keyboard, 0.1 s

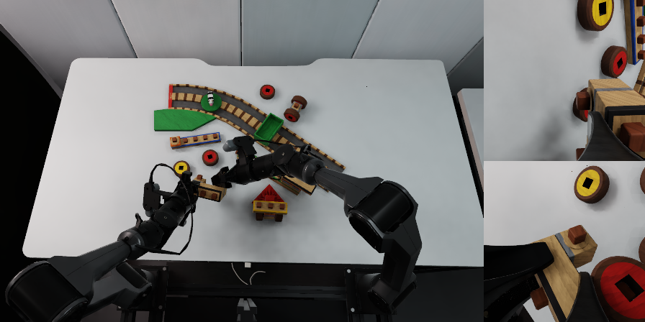R -57 848 285, -73 68 4, 64 65 41, 51. L -133 845 251, 23 78 58, 16 -62 77, 31. Camera 954, 0 93 37, 100 0 0

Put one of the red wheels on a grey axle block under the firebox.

R> x12 L> x16
